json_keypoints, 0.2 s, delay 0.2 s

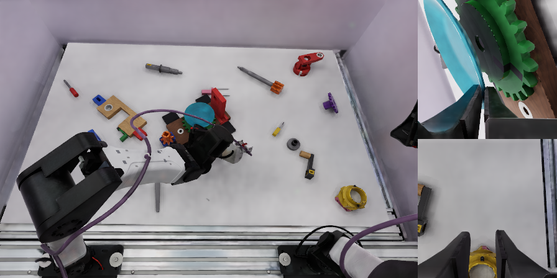R 258 -451 248, 71 -5 -70, -7 -100 1, 18. L 366 13 63, 81 -15 -56, -55 11 -83, 4. Camera -2 3 704, 46 -3 -89, 0 -100 3
{"right": {"points": [172.7, -444.2, 332.1, 259.1, -431.4, 247.5, 256.5, -469.7, 247.7]}, "left": {"points": [268.0, 31.1, 130.2, 358.8, 14.7, 52.6, 372.2, 11.9, 72.6]}}

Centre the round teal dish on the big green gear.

{"right": {"points": [172.7, -444.1, 332.1, 259.0, -430.8, 247.5, 256.3, -469.7, 247.7]}, "left": {"points": [267.7, 29.7, 125.0, 360.7, 12.4, 50.5, 371.5, 10.2, 67.2]}}
